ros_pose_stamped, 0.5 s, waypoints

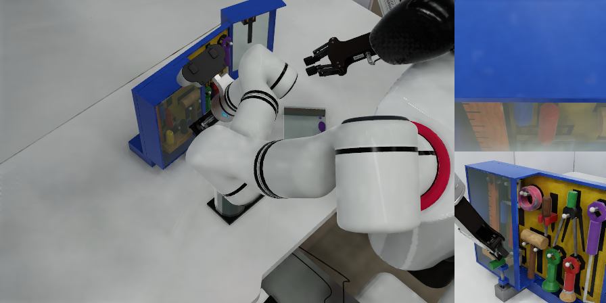R 371 -170 165, 59 69 -42, 76 -65 0, 22. L 458 74 96, 54 3 -84, 5 -100 -1, 0. Camera -146 582 1050, 43 -42 -80, -70 -72 0
right_pose: {position: {x: 0.3709, y: -0.1699, z: 0.1654}, orientation: {x: -0.766, y: -0.352, z: -0.490, w: 0.224}}
right_gripper: {position: 0.0223}
left_pose: {position: {x: 0.4575, y: 0.0741, z: 0.0964}, orientation: {x: -0.960, y: -0.023, z: -0.279, w: 0.010}}
left_gripper: {position: 0.0000}

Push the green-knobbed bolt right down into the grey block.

right_pose: {position: {x: 0.3842, y: -0.1732, z: 0.1802}, orientation: {x: -0.788, y: -0.334, z: -0.471, w: 0.214}}
right_gripper: {position: 0.0216}
left_pose: {position: {x: 0.4419, y: 0.0721, z: 0.1082}, orientation: {x: -0.961, y: -0.024, z: -0.274, w: 0.009}}
